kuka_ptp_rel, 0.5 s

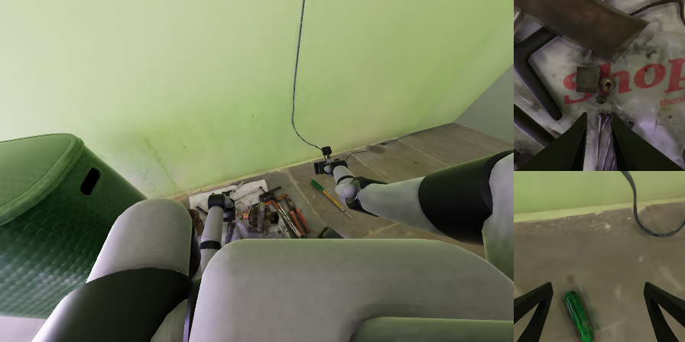R joints -28 0 24 -41 -27 18 -14, 688 -339 154, 73 -13 -67, 3 -98 22, 89. L joints 19 7 2 -110 5 77 3, 416 217 42, 23 2 -97, 6 -100 -1, 22. Torso joints 14. Base. Camera 61 61 750, 70 0 -71, 0 -100 0

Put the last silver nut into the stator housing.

L: PTP_REL {A1 0.00, A2 -1.11, A3 0.00, A4 0.01, A5 -3.40, A6 0.00, A7 -2.52}
L: GRIP(22.8)
